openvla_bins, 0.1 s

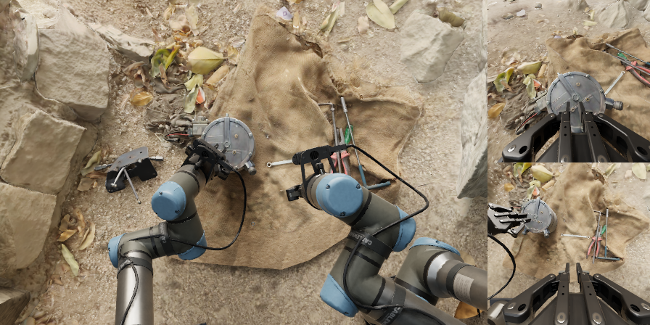R 158 56 1139, -4 -3 100, 97 -25 3, 17. L -69 -32 1303, 34 -40 85, 82 57 -6, 20. Camera 1439, 0 -11 -99

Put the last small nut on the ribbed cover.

128 128 128 128 128 128 49 126 138 116 129 128 128 97
